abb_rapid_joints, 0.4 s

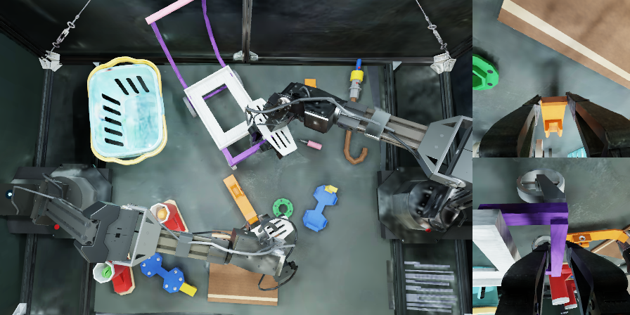R joints -30 19 4 24 64 111, 143 -35 105, -29 23 -93, -84 -52 13, 14. L joints -11 47 -30 13 85 43, -52 -32 45, 28 14 -95, -52 85 -2, 25. Camera 3 7 866, 15 2 -99, 1 -100 -1
T_ROB_R: MoveAbsJ [-29.7,19.2,4.2,24.3,63.6,110.9], vmax, fine, tool0;
T_ROB_R: g_MoveTo 14.0;
T_ROB_L: MoveAbsJ [-11.4,46.6,-30.0,13.5,85.1,43.2], vmax, fine, tool0;
T_ROB_L: g_MoveTo 24.8;

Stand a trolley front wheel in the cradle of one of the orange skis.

T_ROB_R: g_MoveTo 0.0;
T_ROB_L: MoveAbsJ [-11.4,47.9,-29.4,13.6,85.0,43.0], vmax, fine, tool0;
T_ROB_L: g_MoveTo 0.0;
